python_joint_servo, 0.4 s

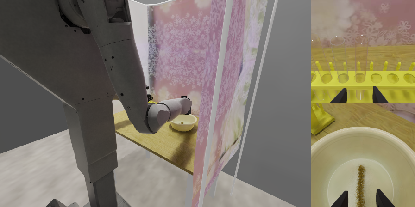R joints -8 -13 15 75 1 -25 23, 658 -125 147, 67 42 -61, 54 -84 2, 29. L joints 7 14 -10 -70 13 4 3, 702 256 168, 94 -11 -33, -13 -99 -1, 26. Torso joints -101. Base. Camera -283 -677 610, 70 62 -34, 67 -75 0
right.servo_j([-0.143, -0.219, 0.269, 1.314, 0.020, -0.440, 0.404])
right.gripper.move(0.029)
left.servo_j([0.115, 0.242, -0.168, -1.225, 0.235, 0.072, 0.046])
left.gripper.move(0.026)
torso.move(-0.101)
base.move(0.000, 0.000, 0.000)

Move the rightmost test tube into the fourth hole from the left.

right.servo_j([-0.099, -0.230, 0.246, 1.377, 0.001, -0.419, 0.409])
right.gripper.move(0.030)
left.servo_j([0.050, 0.256, -0.159, -1.301, 0.240, 0.092, 0.039])
left.gripper.move(0.027)
